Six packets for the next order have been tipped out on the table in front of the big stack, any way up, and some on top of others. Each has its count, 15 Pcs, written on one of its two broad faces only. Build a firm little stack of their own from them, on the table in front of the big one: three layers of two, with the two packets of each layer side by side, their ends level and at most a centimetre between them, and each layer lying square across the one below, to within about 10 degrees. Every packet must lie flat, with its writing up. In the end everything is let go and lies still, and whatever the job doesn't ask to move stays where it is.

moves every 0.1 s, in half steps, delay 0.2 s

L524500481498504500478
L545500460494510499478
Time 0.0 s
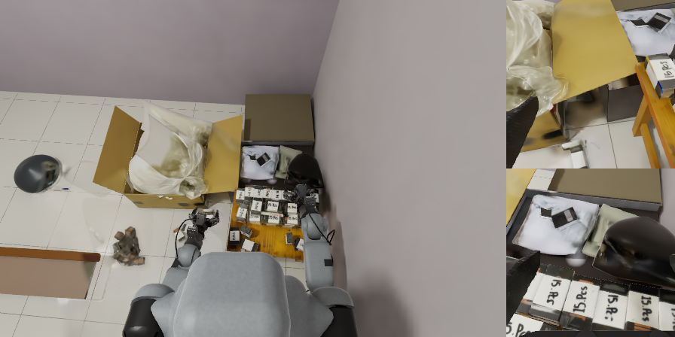C565 R549804371491560579599498512101e558758219 L441825348513554583599501484101e415749202

L556500450492512499483
L554498452494512499495
L558498452494512499500e476482483
L556500450494512499500e472482488
L558500452494512499500
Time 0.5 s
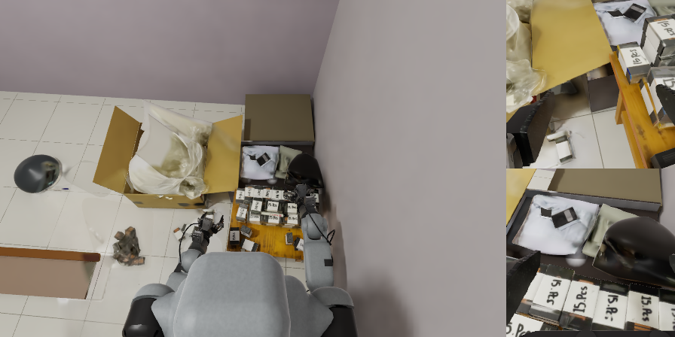C565 R549804371491560579599498512101e558758219 L453825338520558579597499476079e414747198

L560502450492512499500
L556502452494510499500
L554502454494510499500
L554506454494512499500e491492493
L553504459494510497500e490494497
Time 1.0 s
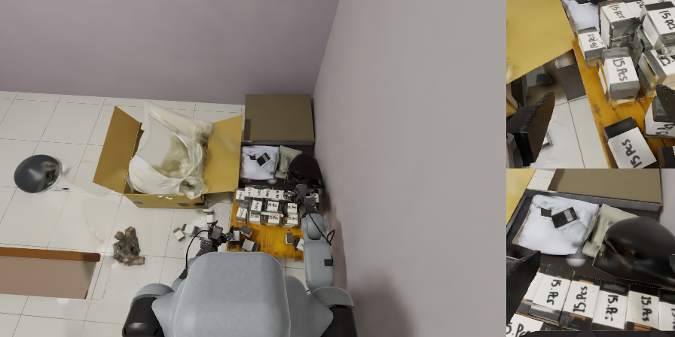C565 R549804371491560579599498512101e558758219 L467826326528563573594497467079e411744194

L534504471496506499500
L530506480496506499500
L526510482496506501500
L526512484498506500500
L521510489
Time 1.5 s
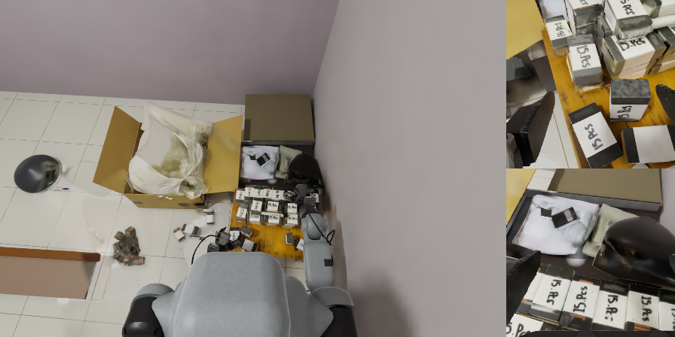C565 R549804371491560579599498512101e558758219 L476828319533565568592494461079e410743194

L517508492498504500500
L515506494
L514506496498504500500
L513508494e493502509
L513506494
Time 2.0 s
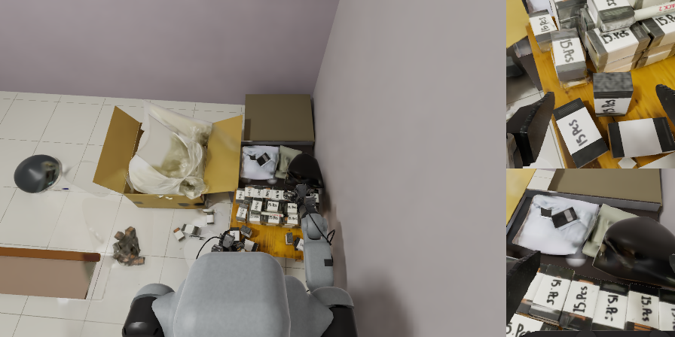C565 R549804371491560579599498512101e558758219 L480830316535566566591493458079e410743194

L511506494500502498500
L506502499
hold
hold
hold
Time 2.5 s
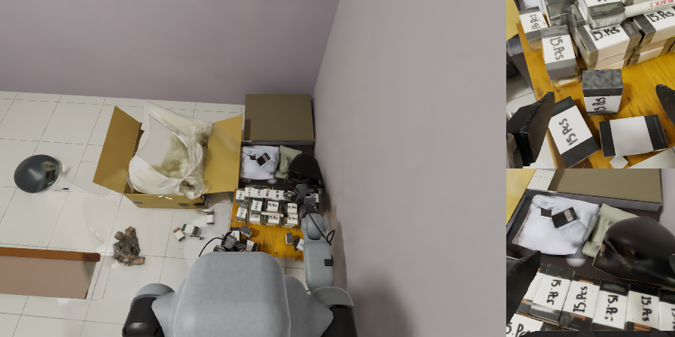C565 R549804371491560579599498512101e558758219 L482831315536566565590492457079e411744196

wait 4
L507528509
L517554520500502500500
L521564521
L514542514500502500500
L513536510e502514530
L514534512502502500500e500514532
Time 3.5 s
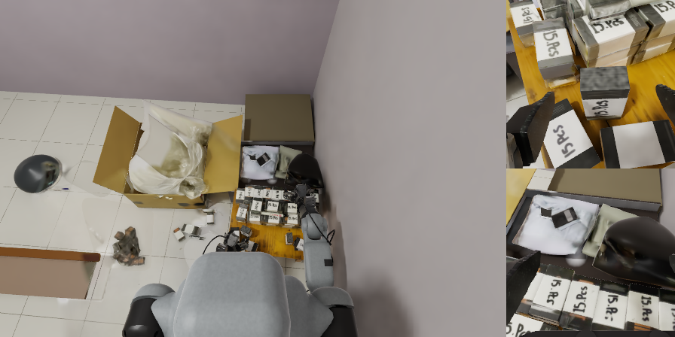C565 R549804371491560579599498512101e558758219 L485840319537566565590492456079e413748201

L512532511
L507528507
L511520507
L509516507500502500500
L509514505e493506521
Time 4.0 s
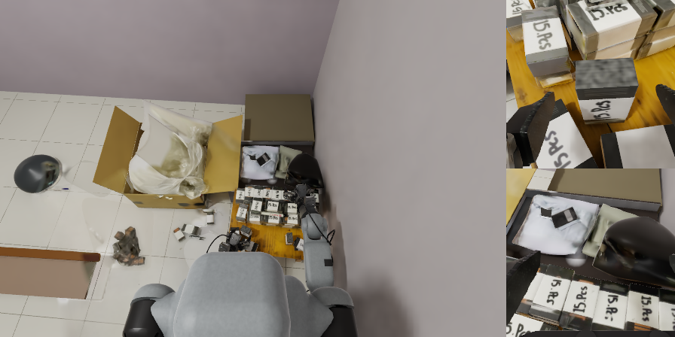C565 R549804371491560579599498512101e558758219 L487847322538566565589492456079e414751207

L507514505e491506523
L507514505
L505514505
L504508503
L506502499
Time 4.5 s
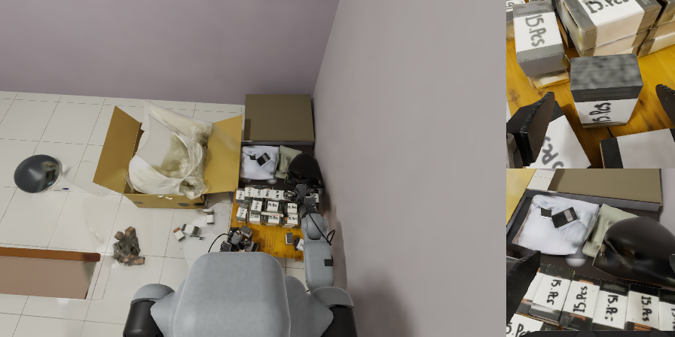C565 R549804371491560579599498512101e558758219 L488850323538566565589493455079e414752211

L506498499
L506498499
L504498499
L504498499
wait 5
L500500500500502500460
L500500498500502500460
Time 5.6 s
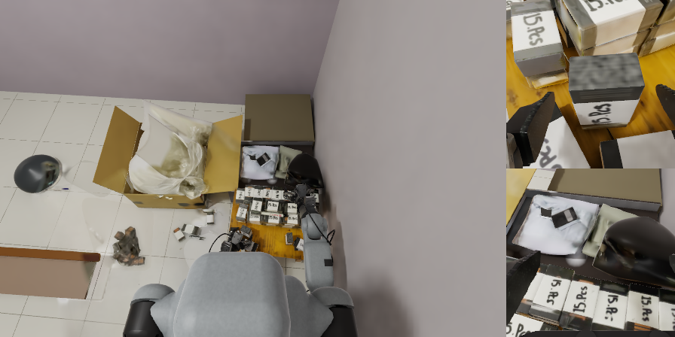C565 R549804371491560579599498512101e558758219 L488851323538566565589492455079e415753211

L498500498500500500462
L498500500500500500481
L498500500500500500484
L498498500500500500484e485498510
L498490500500500500484e481496509
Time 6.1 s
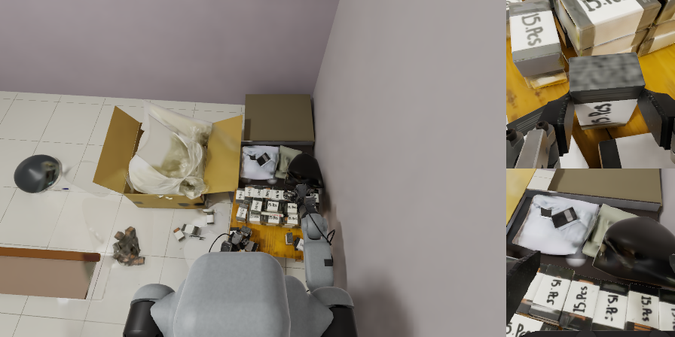C565 R549804371491560579599498512101e558758219 L489851323539566565589492454047e414752211

L502482502
L504464501
L502452500
L525436491501508508490
L550424483500518516490
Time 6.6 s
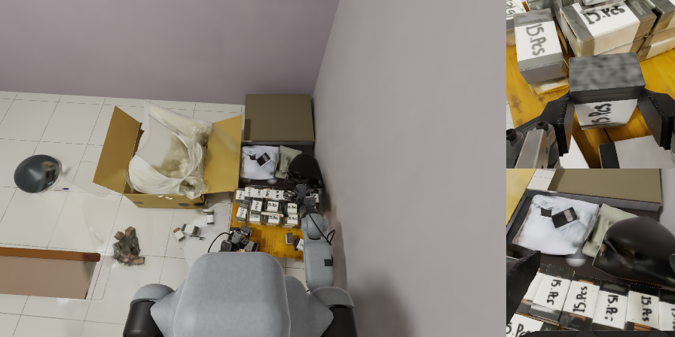C565 R549804371491560579599498512101e558758219 L489845323539566564588493454047e411752212

L576448478502520512490
L578484479501518510490
L573512474500516512490
L569524477500516512490
L564536477500516512490
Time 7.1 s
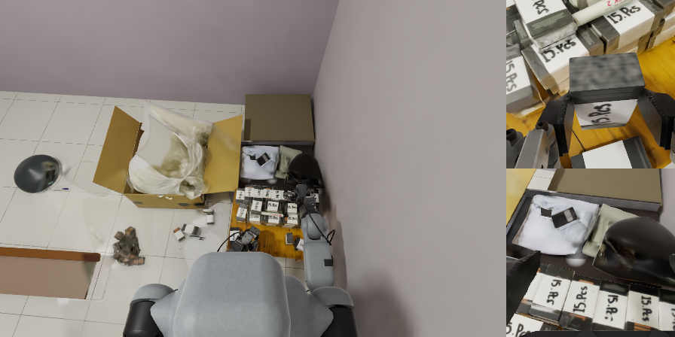C565 R549804371491560579599498512101e558758219 L503837318539571559581504441047e412752213

L554540481499514510490
L537528487499508506490e509510535
L515514494518538530490e465502569
L502504500538572555490
L498502500543584563490
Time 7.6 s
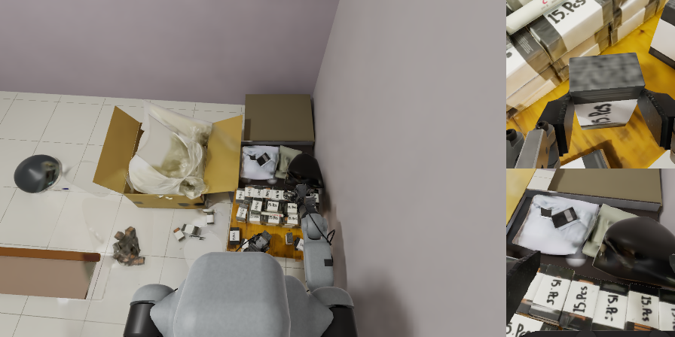C565 R549804371491560579599498512101e558758219 L514843314539574555567518428047e414755224

L504498499544586561490
L504496501544586561490
L502498502545586563490e476472618
L502498502545586563490e489470611
L500500498544582561490
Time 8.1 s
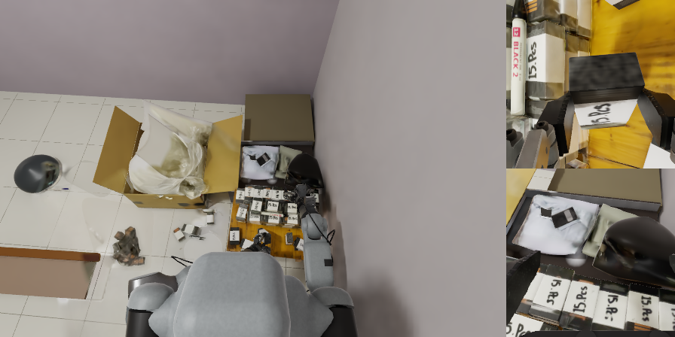C565 R549804371491560579599498512101e558758219 L513844315539574555479565427047e404750253

L500500500545584563490
L500500502545586563490
L504496503544586561490e523466582
L500498500545586563490e524472561
L497502496543582563490
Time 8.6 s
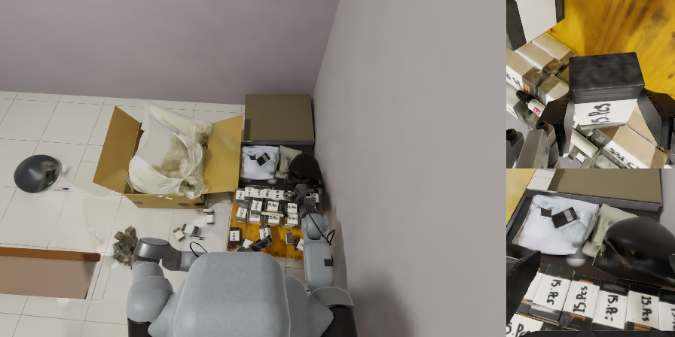C565 R549804371491560579599498512101e558758219 L513843316539573555412548499047e407741280

L504498499544584561490
L508516499525554539490
L509532495506522515490
L507534495499508506490e517516490
L503530496499504506490e510516485
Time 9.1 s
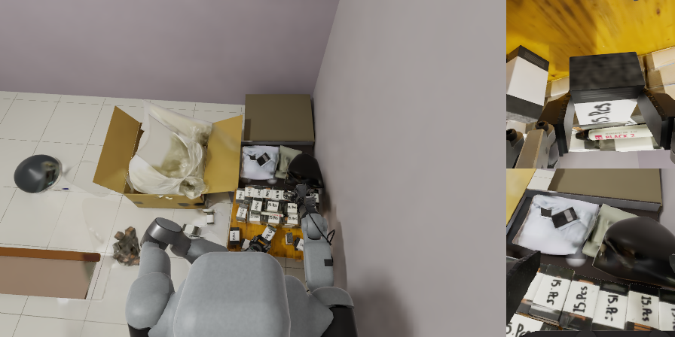C565 R549804371491560579599498512101e558758219 L516845315540574554416505555047e415735293

L505524495499502504490
L508520497500504502490
L504518497500504502490
L501518496499502504490
L503518494499502504490
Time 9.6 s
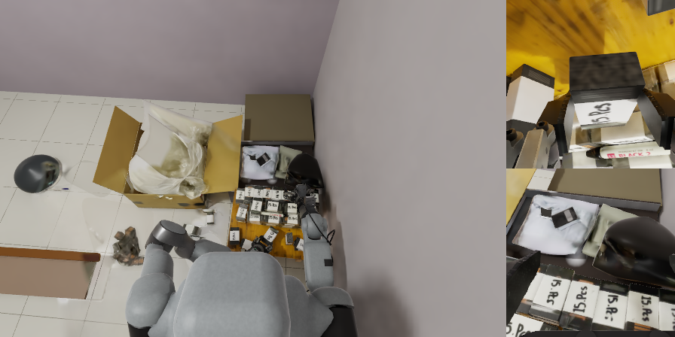C565 R549804371491560579599498512101e558758219 L517850314539575553418502558047e418738291

L503516496498504502490e502514484
L499514496e494512485
L494508499
L496504499
L496504499
